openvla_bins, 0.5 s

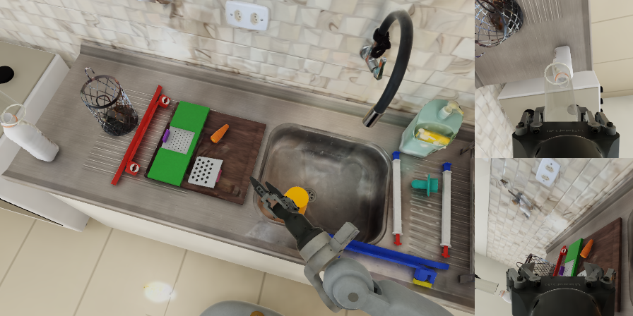R 56 56 766, -56 -67 49, 49 21 84, 84. L -568 -147 687, -39 15 91, -44 83 -33, 50. Camera 1025, 0 -41 -91

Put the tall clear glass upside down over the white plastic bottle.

128 128 128 128 128 128 211 113 124 134 125 127 142 22
